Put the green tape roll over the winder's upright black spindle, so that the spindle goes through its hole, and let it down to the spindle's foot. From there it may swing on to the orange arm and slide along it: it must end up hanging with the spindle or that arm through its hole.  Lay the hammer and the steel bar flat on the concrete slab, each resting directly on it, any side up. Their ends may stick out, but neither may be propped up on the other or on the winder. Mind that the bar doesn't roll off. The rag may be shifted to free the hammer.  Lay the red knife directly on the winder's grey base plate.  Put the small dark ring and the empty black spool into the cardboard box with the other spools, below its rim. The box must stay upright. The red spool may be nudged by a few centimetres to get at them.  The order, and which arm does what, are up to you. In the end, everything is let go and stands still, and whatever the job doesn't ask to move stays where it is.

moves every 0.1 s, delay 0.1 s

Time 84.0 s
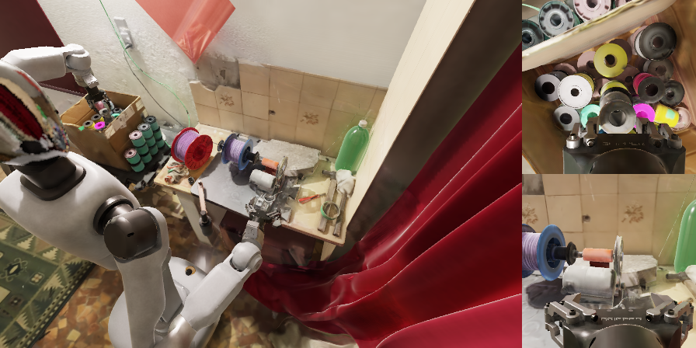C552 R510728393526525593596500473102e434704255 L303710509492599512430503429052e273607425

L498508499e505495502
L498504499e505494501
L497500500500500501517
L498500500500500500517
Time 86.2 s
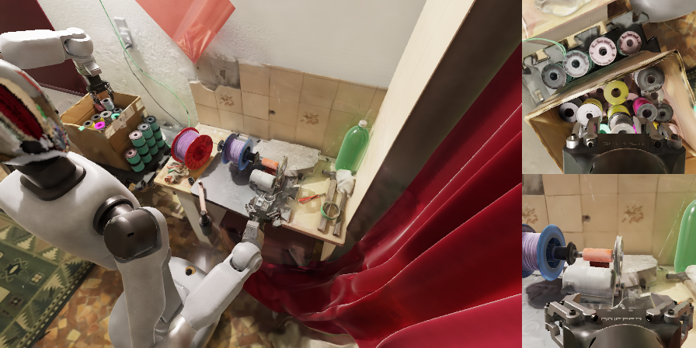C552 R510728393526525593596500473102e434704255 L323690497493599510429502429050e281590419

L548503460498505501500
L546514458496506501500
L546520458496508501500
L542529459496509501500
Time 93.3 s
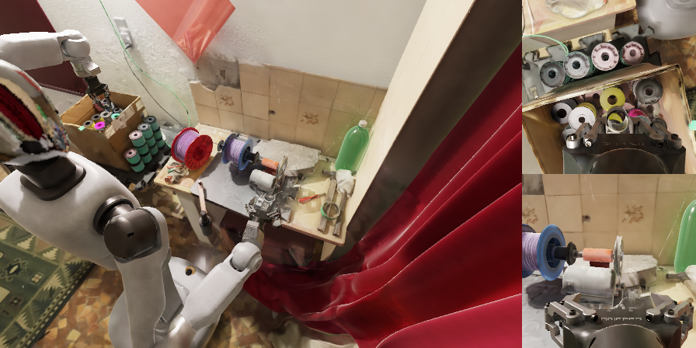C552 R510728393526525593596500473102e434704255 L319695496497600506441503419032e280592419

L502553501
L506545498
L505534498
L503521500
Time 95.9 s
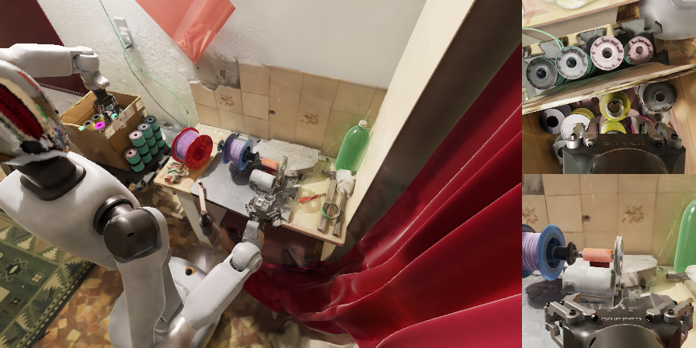C552 R510728393526525593596500473102e434704255 L320706497497600505442502418045e283593424

L495462506
L496471505
L498485502
L499494503e505492496
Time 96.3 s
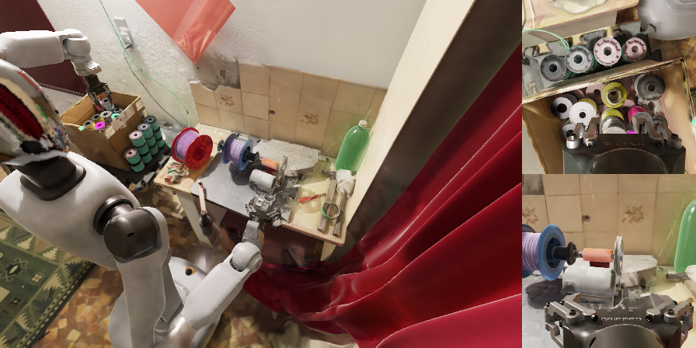C552 R510728393526525593596500473102e434704255 L318693499497600505443502418045e283589420

Le505493498
hold
hold
hold
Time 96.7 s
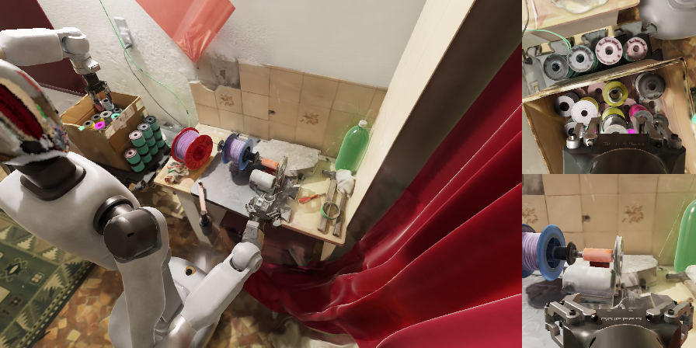C552 R510728393526525593596500473102e434704255 L318692499497600506443503418045e284588420

hold
R514499505499505503460
R527498510499510506460
R541494517498516509460
R551496521497519512469
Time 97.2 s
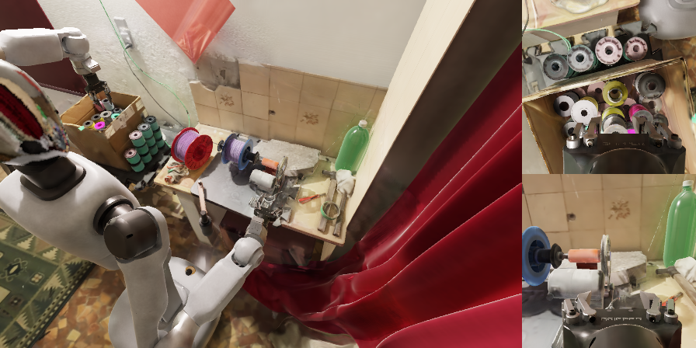C552 R518729395534530589593506462067e437708260 L318692499497600506443503418045e284588420

R546493522497517510481
R540497519496515509491e530518541
R529498515497511508500e534506525
R523500511496507505500
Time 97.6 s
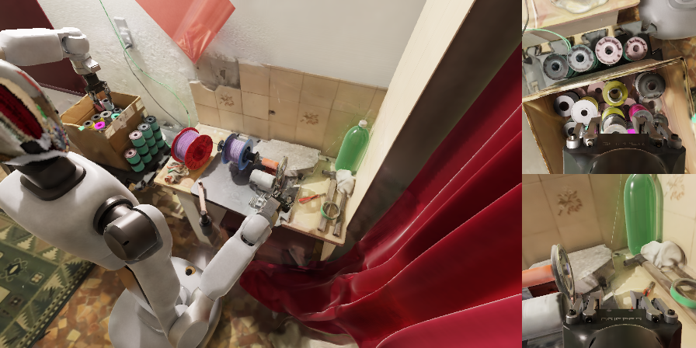C552 R535729402549542576579516440043e446717276 L318692499497600506443503418045e284588420

R522504510494507506500
R523506510493508507500e561475501
R523508509490507506500
R521512508489507507500
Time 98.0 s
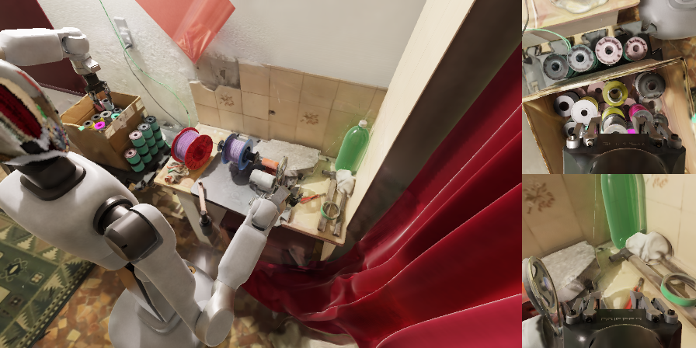C552 R543731406553554566569519430043e466711280 L318692499497600506443503418045e284588420

R520515508488508509500e555470521
R519519507486508510500e553468527
R516521505487512509500
R509524505490516508500
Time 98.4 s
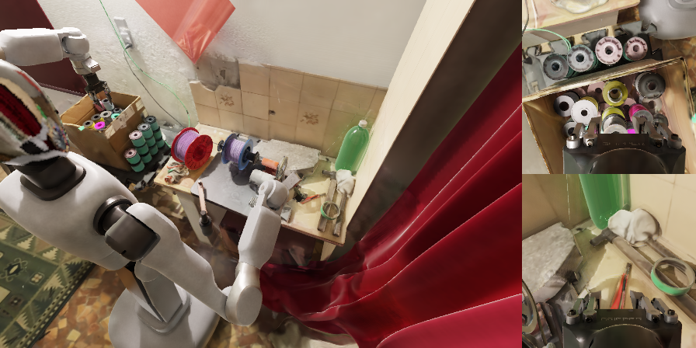C552 R551738408551572547556514418043e485702290 L318692499497600506443503418045e284588420

R493522508497515506500e501508530
R489515505501514502500e502501511
R494508499500507499500
R496502502
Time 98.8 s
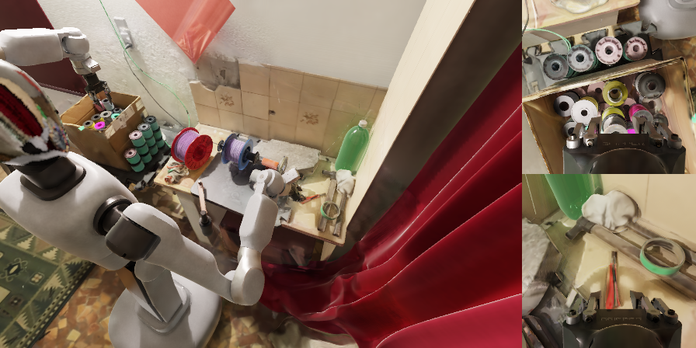C552 R549745409555577532537512408043e487705301 L318692499497600506443503418045e284588420

hold
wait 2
R505512505497500501500
R511524510493500501500
R515533512492501502500e514491525
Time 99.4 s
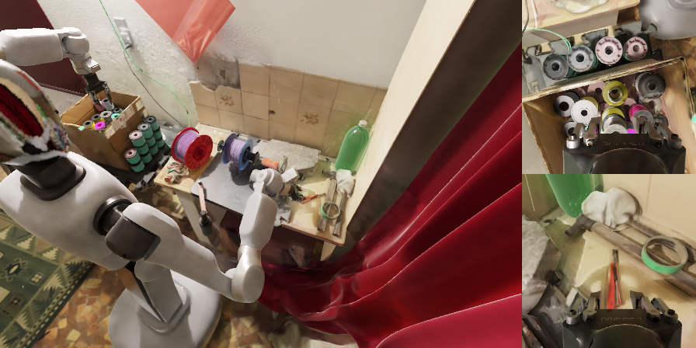C552 R550748411555578530536509407043e487705304 L318692499497600506443503418045e284588420

R517536513493501502500e516487525
R519527506495501500500
R514520503
R509515503
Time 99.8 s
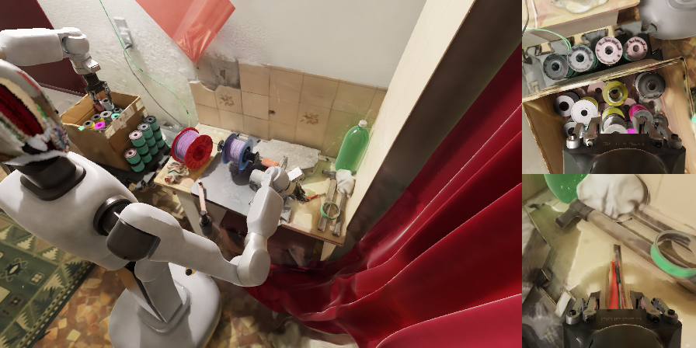C552 R556760415554581523536503407043e491702313 L318692499497600506443503418045e284588420

R507512502e509490502
R504506501e509490499
R505500498
R502500499500500499460
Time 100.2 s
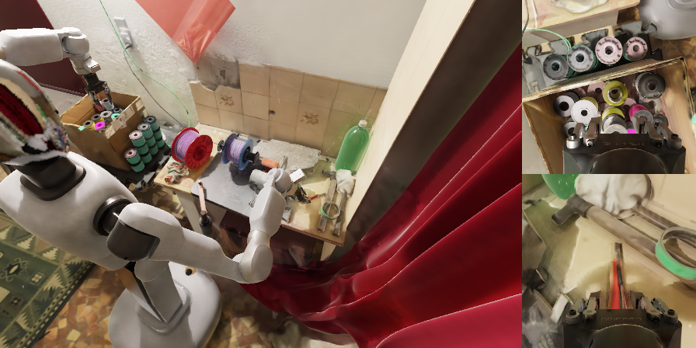C552 R558764416554581523536503407043e493700314 L318692499497600506443503418045e284588420

R501500499500500500460
R500501499500500500470
R500501499500500500476
R500501499500500500476
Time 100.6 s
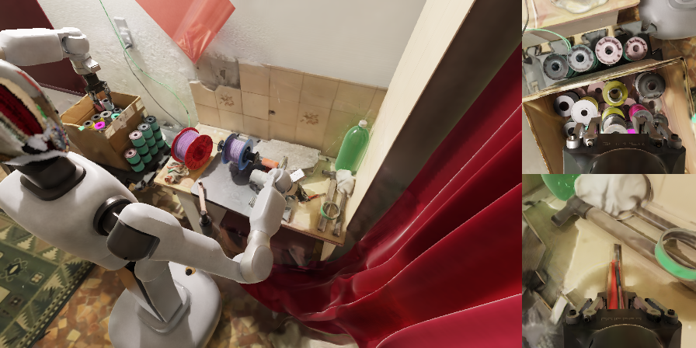C552 R558764416554581523535503407025e493700314 L318692499497600506443503418045e284588420

R500501499500500500476
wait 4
R499494498
R497487498
R494474495501497499490
R490464493503495498490e513481474
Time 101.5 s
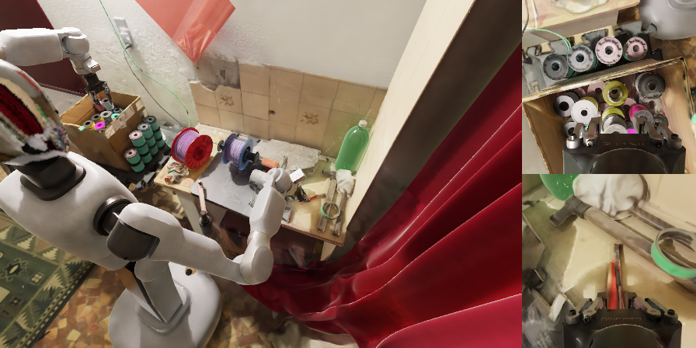C552 R557761415554581523536503407025e494698311 L318692499497600506443503418045e284588420

R484456482505492495490e515469451
R477451474507487492490
R468455469507483492490
R465458468506482491490
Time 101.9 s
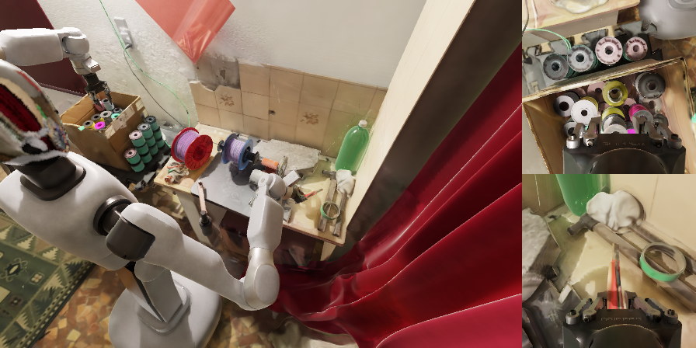C552 R550745406555575537549507413025e499685291 L318692499497600506443503418045e284588420

R457463475503480491490
R451466481499478492490
R446469489496478493490
R447472494494478492490
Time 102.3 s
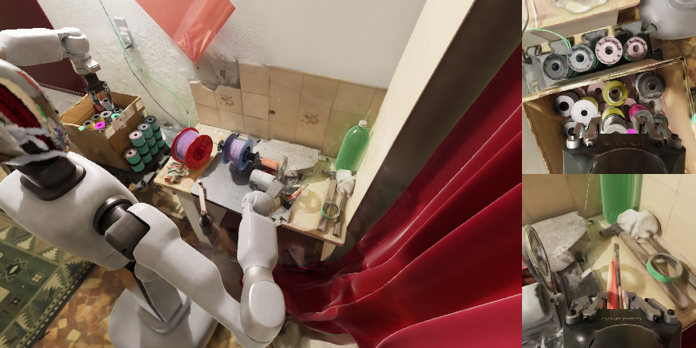C552 R534730396550567555572503431025e502654271 L318692499497600506443503418045e284588420

R442474502493477493490
R440476504491477493490
R438480509492476494490
R440484512493475496490
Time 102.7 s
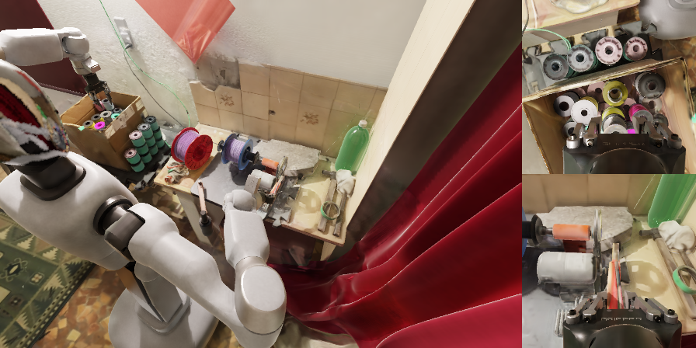C552 R511721396537570561590488459025e502635271 L318692499497600506443503418045e284588420

R446495514494475499490e502513501
R452503517495475501490e500550497
R459517515495476504490
R465522519497478508490
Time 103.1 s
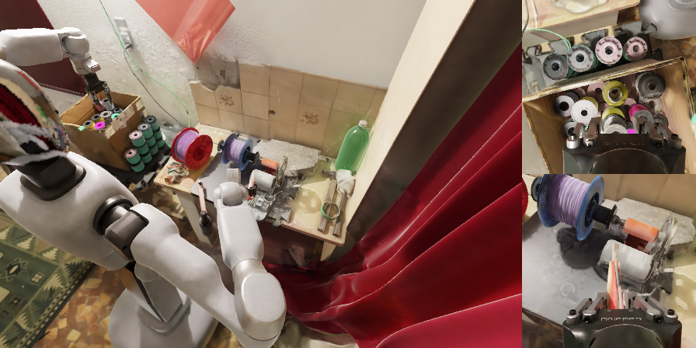C552 R490722401514577563599484498025e503643272 L318692499497600506443503418045e284588420

R472531521495478509490
R473538523494475509490
R473546526494474509490e516533545
R480546527495478508490e513536547
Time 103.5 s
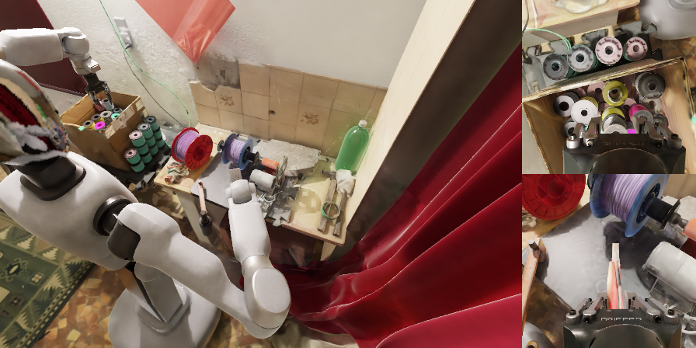C552 R477735407485580558595497530025e506655279 L318692499497600506443503418045e284588420

R493535522498490504490
R503526517
R502519509
R500515505
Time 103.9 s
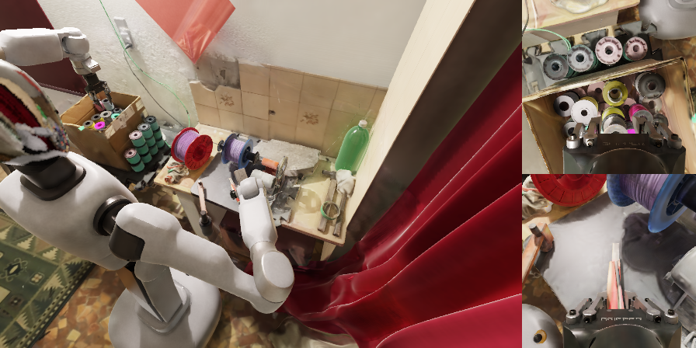C552 R474749415473581552590503543025e508665291 L318692499497600506443503418045e284588420

R500511503
R499509503e503497507
R499505502e503495506
R501500502
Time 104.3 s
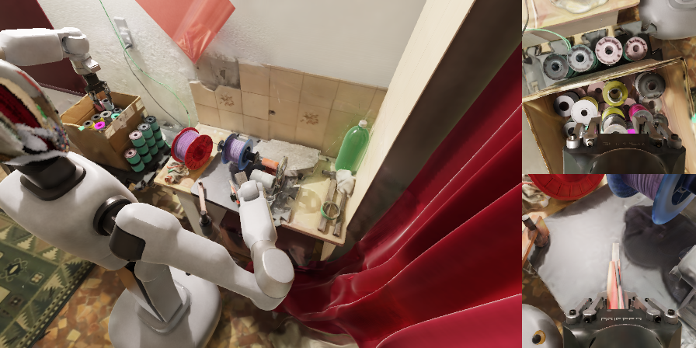C552 R474754415473581552590503543025e508667293 L318692499497600506443503418045e284588420

R502499501500500500518
R502499501500500500518
R502499502500500500515
R500499502500500500505
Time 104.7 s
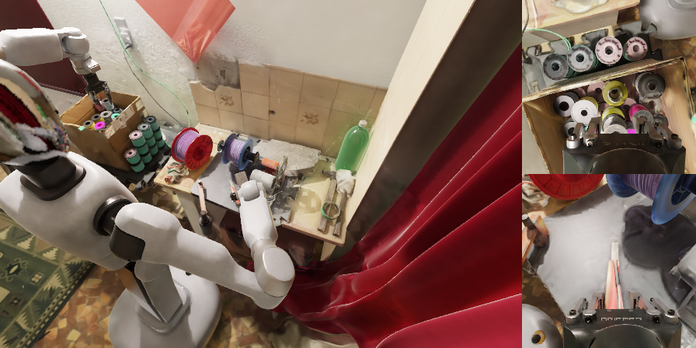C552 R474754416473581552590503543039e509666294 L318692499497600506443503418045e284588420

hold
R499499501
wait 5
R502488495
R505477489501499500500
R506466487503499498540
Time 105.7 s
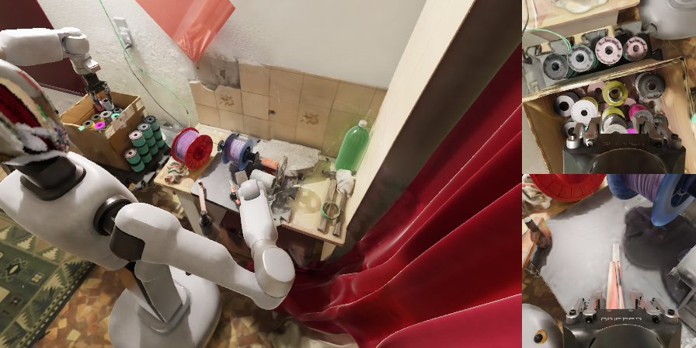C552 R474751414472581552590504543042e509664292 L318692499497600506443503418045e284588420

R502461487504500497540
R502469491506502497540
R506480495507504497530
R525490491506511500518
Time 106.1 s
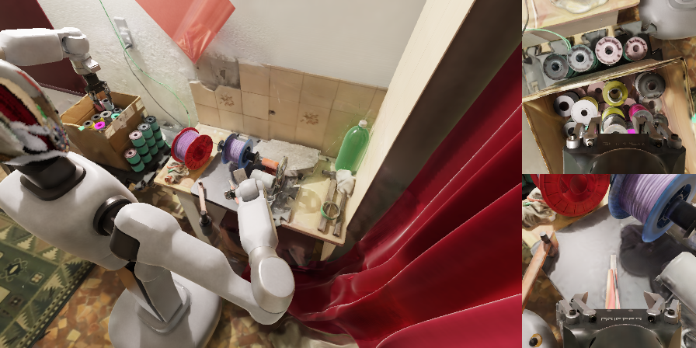C552 R476738411476578558591497541088e507655283 L318692499497600506443503418045e284588420

R542492487506518503508
R559497482505523503500
R564499481505525504500
R566503480505526504500
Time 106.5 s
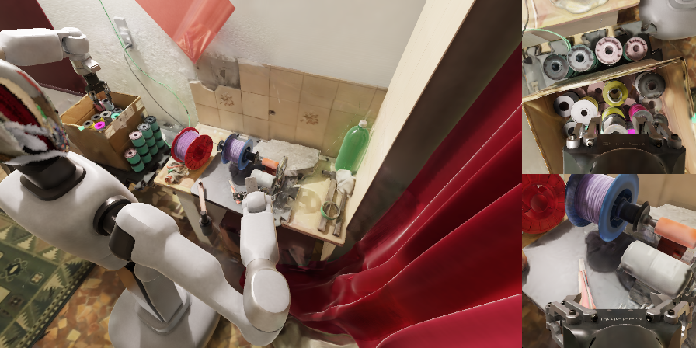C552 R493733407489570571599499515101e504646273 L318692499497600506443503418045e284588420

R566504480505526504500
R564506480504526505500
R565507480504526505500
R565510481504526503500
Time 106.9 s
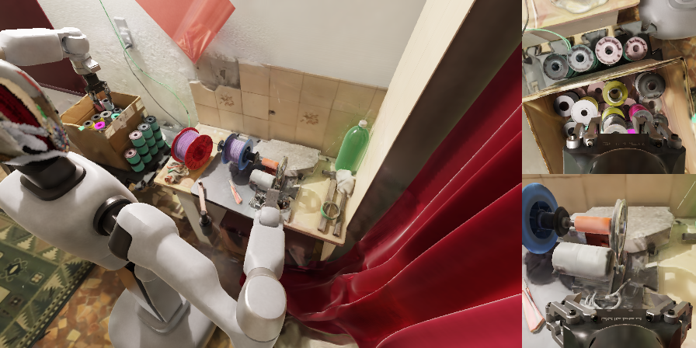C552 R519734400513564576597508477101e501640269 L318692499497600506443503418045e284588420

R565513482504526502500
R561517484505526502500
R560520485505526502500
R556523486504525502500
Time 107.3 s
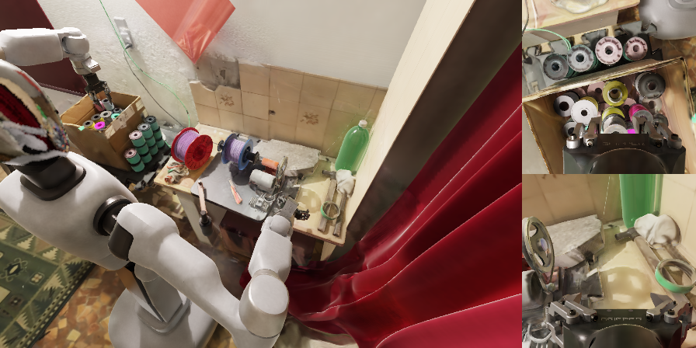C552 R545739394540558571580515443101e502643271 L318692499497600506443503418045e284588420

R554524487503525500500
R539522491502519500500
R527518494501513500500
R515510495500507500500e500515503
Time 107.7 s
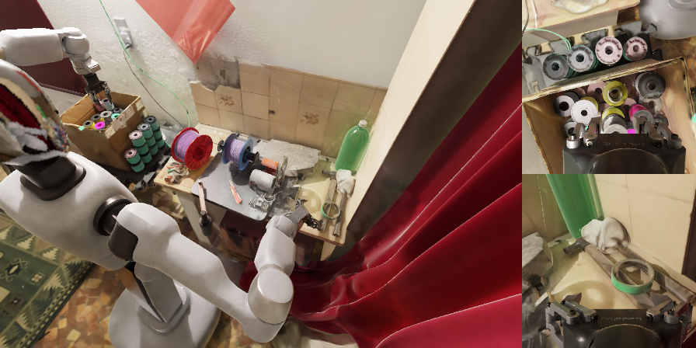C552 R563747390559556558559519421101e505651276 L318692499497600506443503418045e284588420

R505504498e498508499
R501502498
R501501498
hold
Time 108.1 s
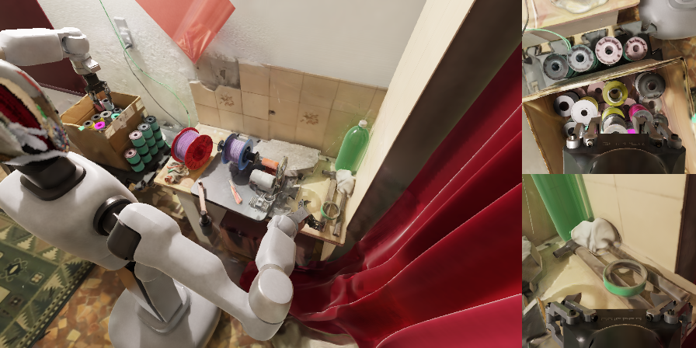C552 R565749390562556556556519419101e505656278 L318692499497600506443503418045e284588420

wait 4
R512507503501505498500
R523514507501509497500
R527520514501510498500
R532518516501510498500
R526513514501506498500
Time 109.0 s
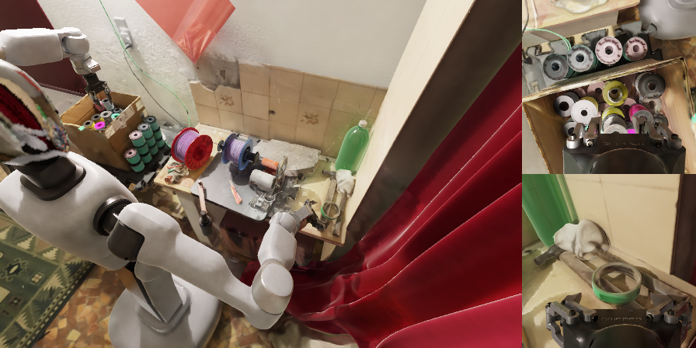C552 R574755393570554548546518413101e506664284 L318692499497600506443503418046e284588420

R519508511
R515506507
R512504507
R506501505
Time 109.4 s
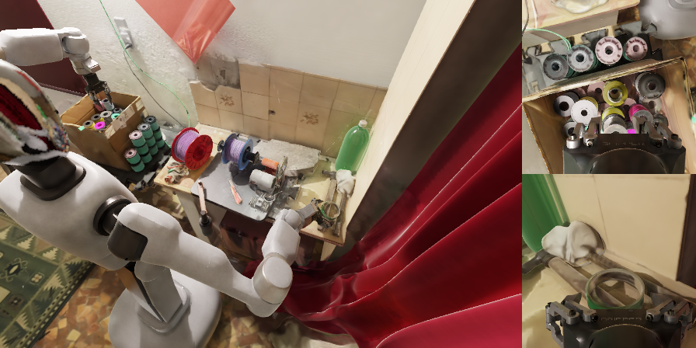C552 R581759396572553546543518412101e506671290 L318692499497600506443503418046e284588420

R502499503
R500499502501500500460
R500499502501500500460
R499499502500500500460
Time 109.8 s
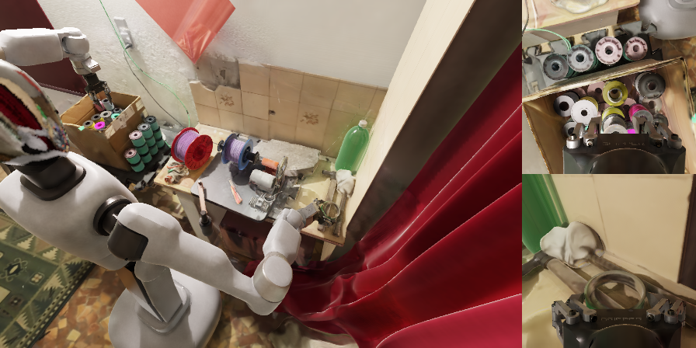C552 R582759397572552546543518411089e506672291 L318692499497600506443503418046e284588420

R499499501500500500460
R499499502500500500460
R499500501500500500460
hold
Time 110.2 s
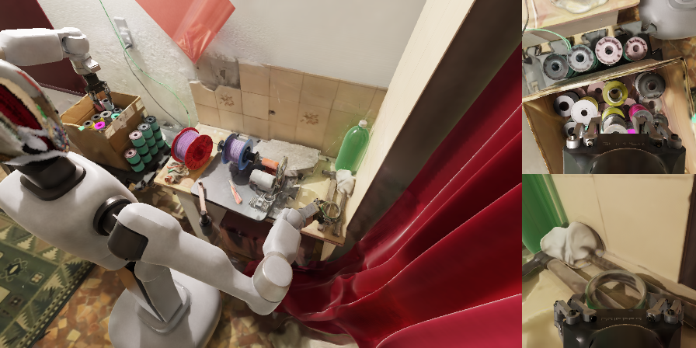C552 R582759397572552545543518411088e506671291 L318692499497600506443503418046e284588420

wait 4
R499493499500499500490
R497487497
R489478495502494500490
R479472495503488500490
R467475492503481499490
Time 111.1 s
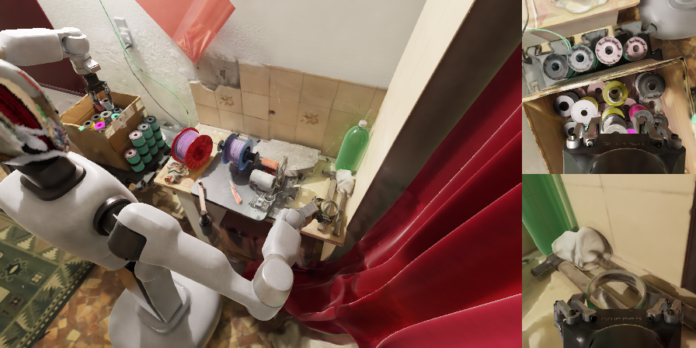C552 R578753397569551552549520415088e506666287 L318692499497600506443503418046e284588420

R457479494503476498490
R453485492503474498490
R454485493503474499490
R454483490503475499490
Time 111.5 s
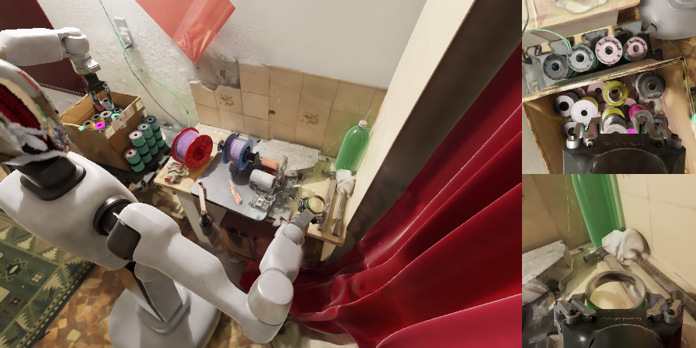C552 R561744396546546576576523440088e504652275 L318692499497600506443503418046e284588420

R454479490503475499490
R453477488503475499490
R453473488504475498490
R453471487503474498490
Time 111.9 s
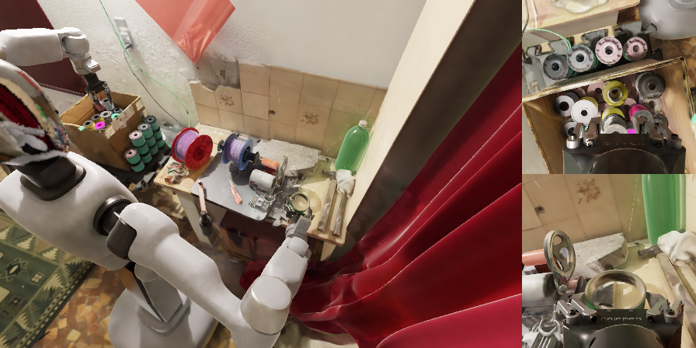C552 R541734393514540591594524475088e502641270 L318692499497600506443503418046e284588420

R453469488503474499490
R454467488504475498490
R454466488504475498490
R453467487504475498490e497485499
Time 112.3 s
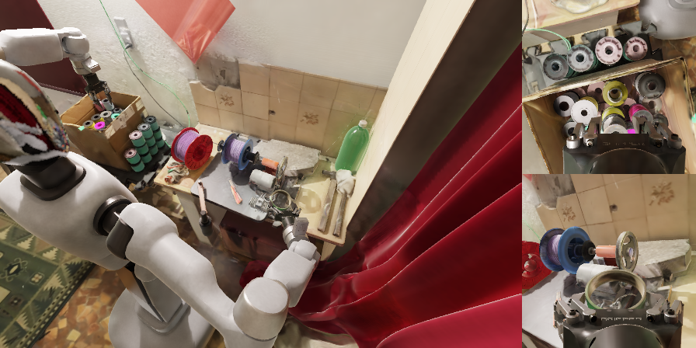C552 R520722388477535591596523515088e500634267 L318692499497600506443503418046e284588420

R452467487505475497490e498487501
R449471485504474496490
R448471485504474496490
R449471486505475496490
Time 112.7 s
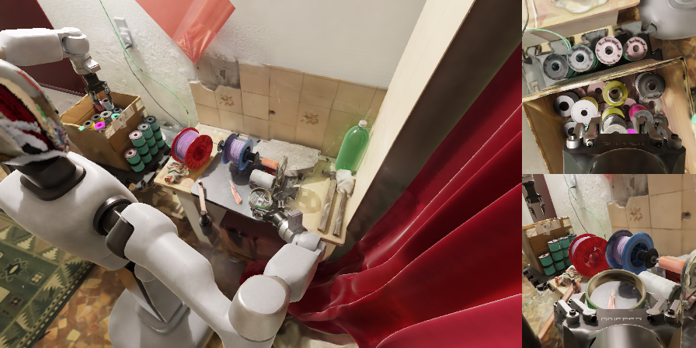C552 R498709383445531578584517552088e499630267 L318692499497600506443503418046e284588420

R449473485506475495490
R448475484506474495490
R447476484506474495490
R448478485506476495490
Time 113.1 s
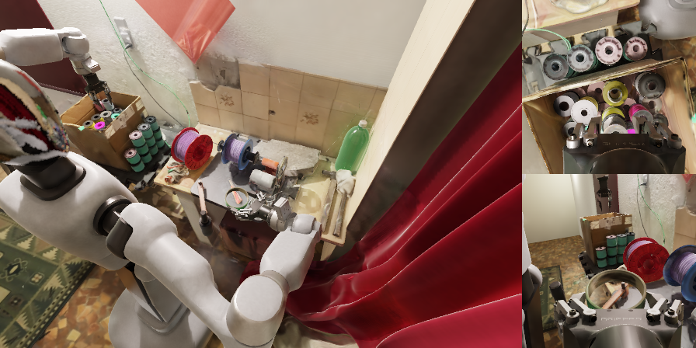C552 R477699376422531554559507581088e499630266 L318692499497600506443503418046e284588420

R449480483505477495490
R456486483504481496490
R462491485504485497490
R473502485502492499490
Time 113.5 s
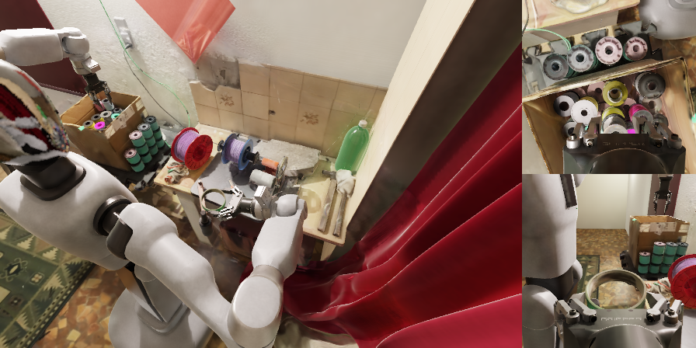C552 R458693370411534531533499595088e499632266 L318692499497600506443503418046e284588420

R482509486501497500490e498486500
R490516488e499488502
R492519491
R494520495
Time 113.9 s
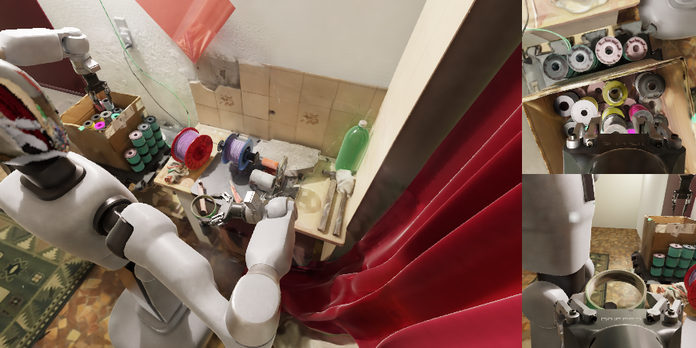C552 R451697365410535527528496596088e499630266 L318692499497600506443503418046e284588420

R495520497
R497517500
R499515501
R500509501
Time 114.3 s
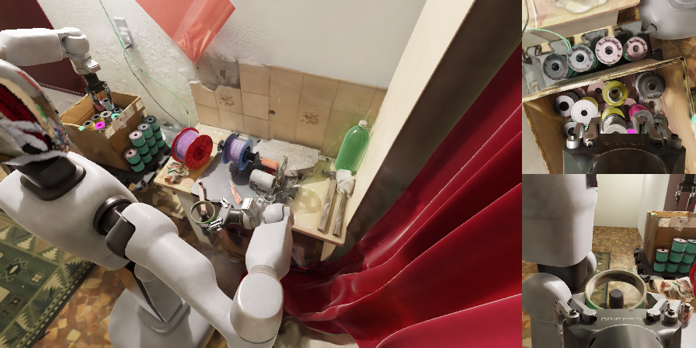C552 R449704364410535527527497596088e500632268 L318692499497600506443503418046e284588420

R500503500
hold
hold
R500513501
R499525502
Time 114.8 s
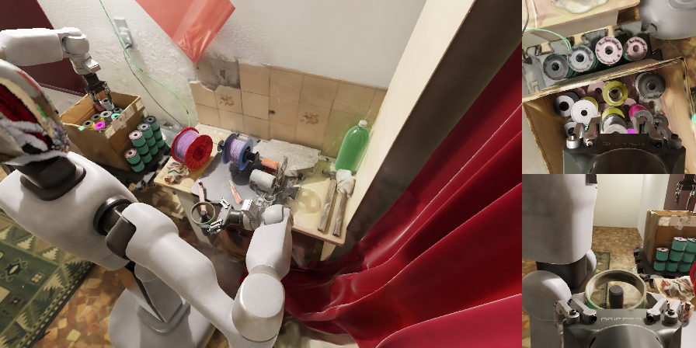C552 R449706364410535527527497596088e501635268 L318692499497600506443503418046e284588420

R496532503500499501490
R497535504
R497537504
R497537504
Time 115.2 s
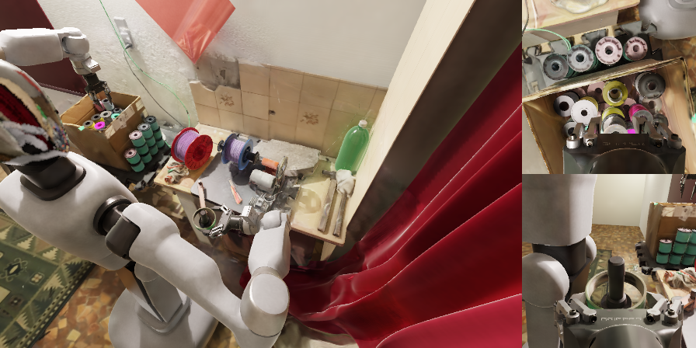C552 R448720365410535526526496596088e503645271 L318692499497600506443503418046e284588420

R497537504
R497537504
R497535503499500500490
R497533503
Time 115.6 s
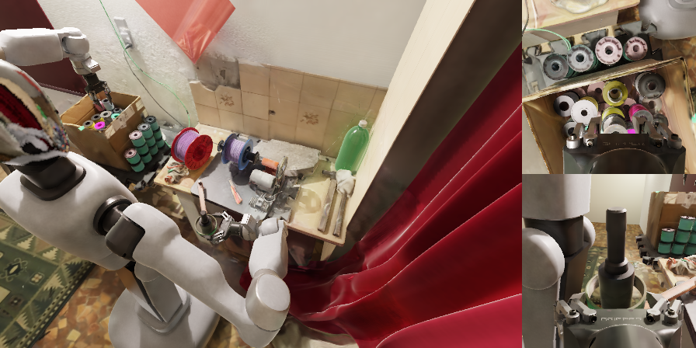C552 R446735367410535525526497597088e503656274 L318692499497600506443503418046e284588420

R499525503
R499519502e495521503
R500514502e495517501
R499512502
